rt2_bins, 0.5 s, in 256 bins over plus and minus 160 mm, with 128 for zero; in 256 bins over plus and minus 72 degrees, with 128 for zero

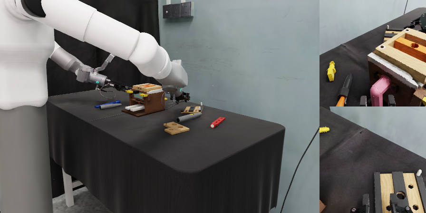R 649 -91 63, 72 48 -50, 59 -80 9, 30. L 528 168 86, 71 -62 -33, -66 -75 -1, 32. Camera -209 -975 360, 61 75 -26, 77 -63 -1

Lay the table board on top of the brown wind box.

0 134 132 119 128 128 128 146 128 128 128 128 128 128 135
